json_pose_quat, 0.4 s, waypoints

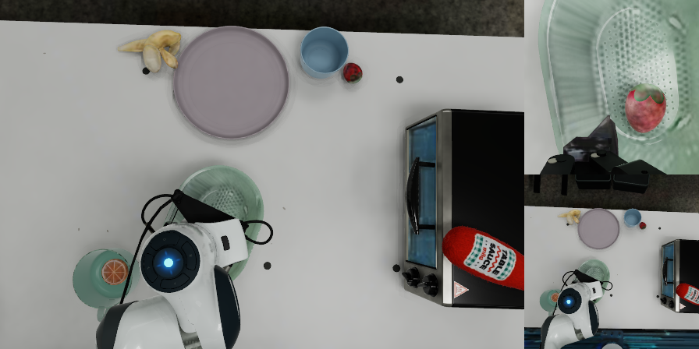R 393 142 111, 0 0 -100, -51 -86 0, 71. Camera 450 51 1013, 9 -3 -100, 2 -100 3
{"arm": {"position": [0.393, 0.142, 0.111], "rotation": [0.000, -0.965, 0.263, 0.000], "gripper": 0.071}}

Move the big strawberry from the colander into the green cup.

{"arm": {"position": [0.394, 0.140, 0.027], "rotation": [-0.001, -0.956, 0.295, 0.002], "gripper": 0.072}}
